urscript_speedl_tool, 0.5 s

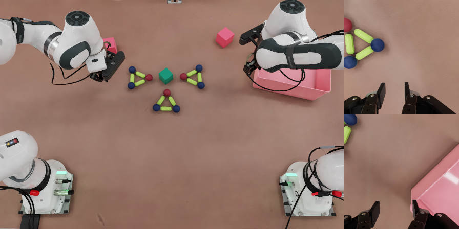R 343 878 539, 1 100 1, 85 -1 53, 57. L -287 909 530, 1 100 0, -50 1 -87, 35. Camera 1032, 0 93 36, 100 0 0

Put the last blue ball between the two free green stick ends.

speedl(in_tool([-0.001, 0.003, 0.000, 0.00, 0.00, 0.00]), a=5) # right
rq_move(88) # right
speedl(in_tool([0.000, 0.000, 0.000, 0.00, 0.00, 0.00]), a=5) # left
rq_move(156) # left
